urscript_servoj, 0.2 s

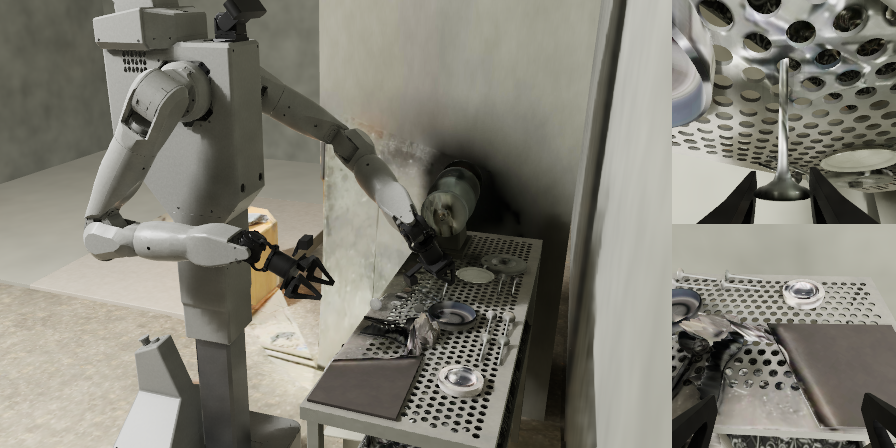R joints 32 -3 -3 125 -5 -27 -1, 438 -253 172, 92 -2 -39, -2 -100 0, 89. L joints 56 23 -85 -69 -61 9 74, 697 104 75, 44 35 -83, -63 77 0, 32. Torso joints -88. Base. Head 0 52. Camera 891 -1571 849, -29 90 -34, 95 30 0
servoj([0.5527, -0.0592, -0.0552, 2.1896, -0.0822, -0.4721, -0.0118]) # right
rq_move(2) # right
servoj([0.9778, 0.4049, -1.4783, -1.2102, -1.0581, 0.1628, 1.2847]) # left
rq_move(165) # left
set_torso([-0.088])
set_base([0.000, 0.000, 0.0000])
set_head([0.0000, 0.9076])

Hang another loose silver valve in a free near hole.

servoj([0.9699, 0.4080, -1.4600, -1.2066, -1.0187, 0.1357, 1.2734]) # left
rq_move(179) # left
set_base([0.000, 0.000, 0.0003])
